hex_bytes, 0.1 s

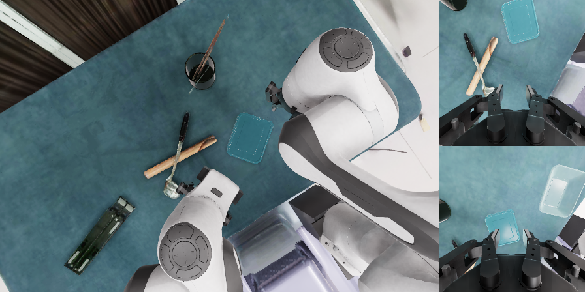R 159 699 115, -2 100 -9, 83 -3 -56, 40. L -31 695 -90, 4 99 9, 82 2 -57, 40. Camera 900, 0 100 4, 100 0 0

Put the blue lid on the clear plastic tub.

8197C586D7FD7EE7A686B87B83787F81481F7A3889
